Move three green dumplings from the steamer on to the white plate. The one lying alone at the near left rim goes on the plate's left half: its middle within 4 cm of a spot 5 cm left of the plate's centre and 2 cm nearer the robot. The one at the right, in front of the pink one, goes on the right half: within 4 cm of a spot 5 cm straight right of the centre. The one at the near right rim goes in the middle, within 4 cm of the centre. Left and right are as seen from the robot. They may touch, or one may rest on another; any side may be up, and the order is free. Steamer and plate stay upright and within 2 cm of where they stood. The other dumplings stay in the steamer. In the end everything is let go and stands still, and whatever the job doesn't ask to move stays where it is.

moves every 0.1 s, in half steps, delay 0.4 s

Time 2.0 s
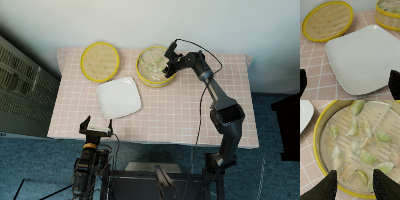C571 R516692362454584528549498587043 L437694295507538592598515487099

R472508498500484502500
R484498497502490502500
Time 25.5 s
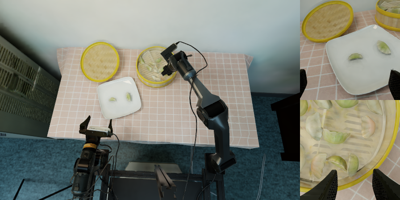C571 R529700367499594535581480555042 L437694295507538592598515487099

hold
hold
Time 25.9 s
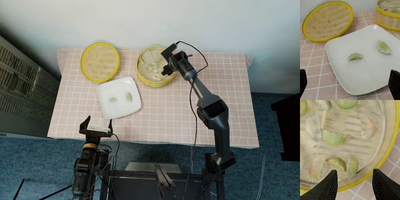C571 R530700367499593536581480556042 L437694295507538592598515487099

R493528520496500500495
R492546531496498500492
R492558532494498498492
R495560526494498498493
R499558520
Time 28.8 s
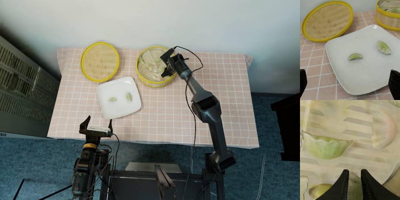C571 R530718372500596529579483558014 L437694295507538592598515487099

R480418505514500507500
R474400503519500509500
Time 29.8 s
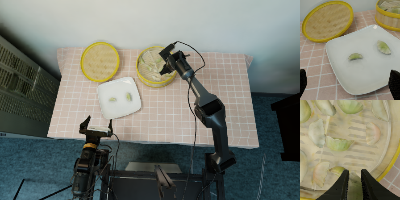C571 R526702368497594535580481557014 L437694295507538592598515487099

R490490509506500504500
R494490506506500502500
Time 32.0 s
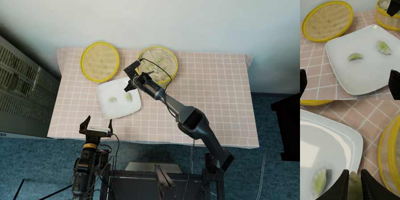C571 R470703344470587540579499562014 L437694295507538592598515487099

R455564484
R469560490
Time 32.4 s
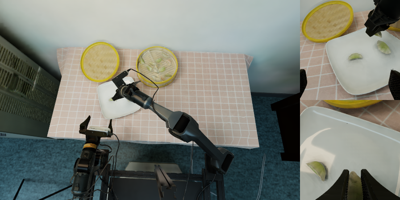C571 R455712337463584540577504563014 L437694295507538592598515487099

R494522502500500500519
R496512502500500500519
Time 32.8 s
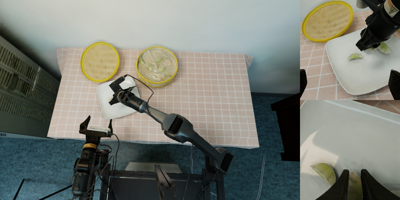C571 R451719335463584540578504563014 L437694295507538592598515487099

R500510500
R500510500
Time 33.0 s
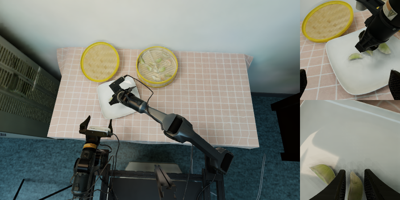C571 R451720335462584540578505563032 L437694295507538592598515487099

R502510498
R504508498
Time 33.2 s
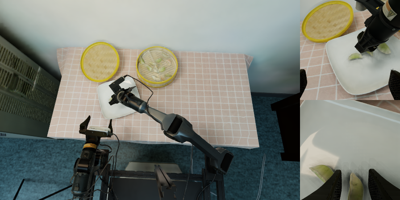C571 R450720335462584540578505563032 L437694295507538592598515487099

R504506498
R502504500
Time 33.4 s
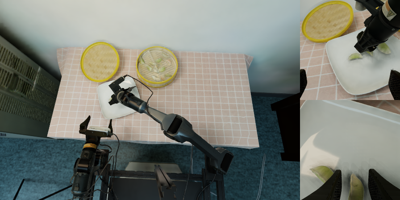C571 R450720335462583540578505563032 L437694295507538592598515487099

R502504500
hold
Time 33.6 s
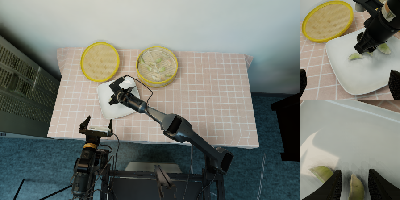C571 R450721335463584540578505563032 L437694295507538592598515487099

hold
hold
hold
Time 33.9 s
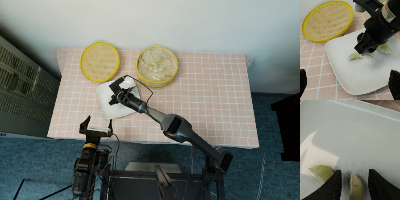C571 R450721335463584540578504563032 L437694295507538592598515487099

R502480500
R504466500502500502500
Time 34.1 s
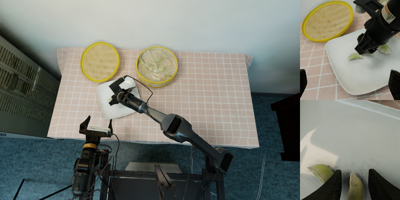C571 R451721335463584540578504563032 L437694295507538592598515487099

R514434493500498502540
R521404489500496500540
R545384472496490496540
R562376459492484492532
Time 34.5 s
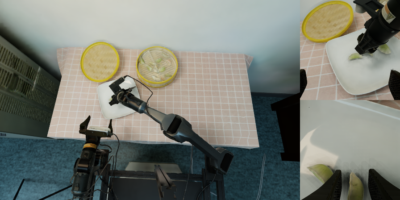C571 R451721335464584540578504563032 L437694295507538592598515487099

R571394450492484492519
R575412452492486492506
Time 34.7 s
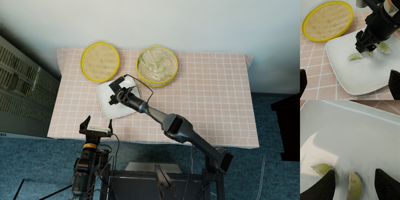C571 R452714335463584540578504563067 L437694295507538592598515487099

R564444460494488494500
R550464467494490494500
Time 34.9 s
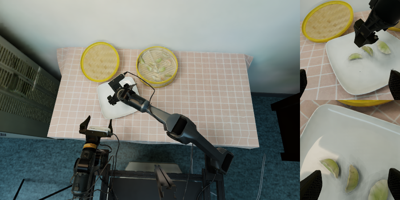C571 R455703331463585537575504566093 L437694295507538592598515487099

R531484480496494496500
R517494489
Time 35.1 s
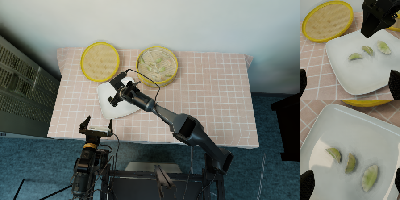C571 R461694327463586534572504569099 L437694295507538592598515487099

R510500495
R508500498
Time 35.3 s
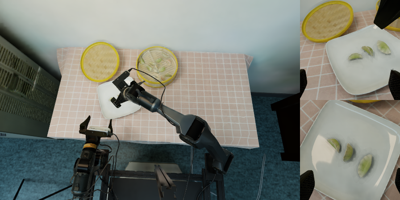C571 R465690324463587532570504571099 L437694295507538592598515487099

R506500498
R504498500
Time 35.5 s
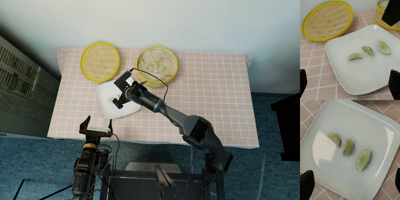C571 R467689323463588531570504571099 L437694295507538592598515487099

hold
hold
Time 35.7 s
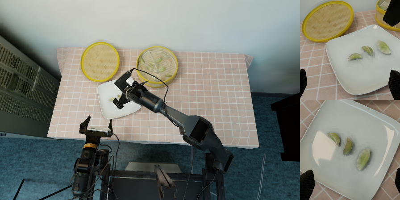C571 R467690323464588531570503571099 L437694295507538592598515487099

hold
hold
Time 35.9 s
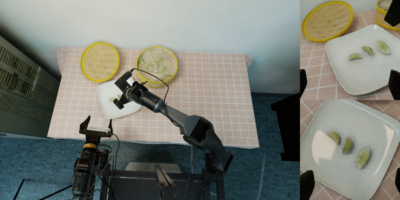C571 R467689323464588531570504572099 L437694295507538592598515487099

hold
hold
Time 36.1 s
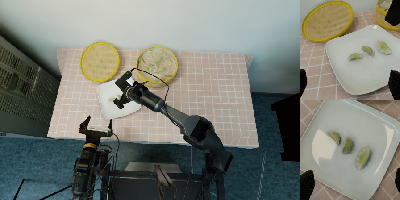C571 R467689323463588530570504572099 L437694295507538592598515487099

hold
hold
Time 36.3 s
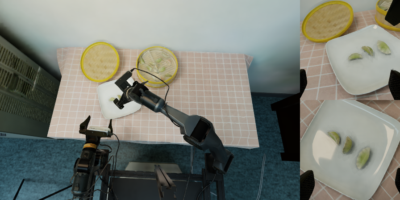C571 R467689323463588530570504572099 L437694295507538592598515487099

hold
hold
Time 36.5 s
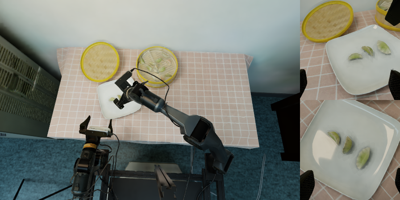C571 R467689323463588530570504572099 L437694295507538592598515487099

hold
hold
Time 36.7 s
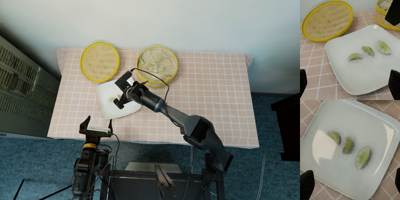C571 R467689323463588530570504572099 L437694295507538592598515487099

hold
hold
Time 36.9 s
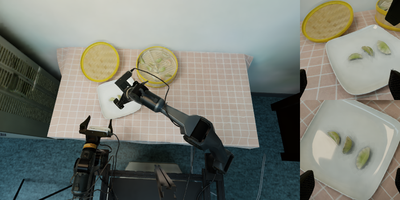C571 R467689323463588530570504572099 L437694295507538592598515487099

hold
hold
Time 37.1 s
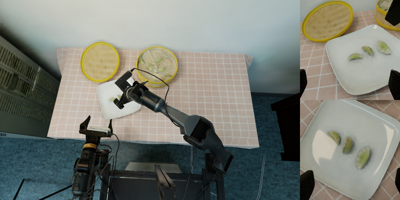C571 R467689323463588530570504572099 L437694295507538592598515487099

done
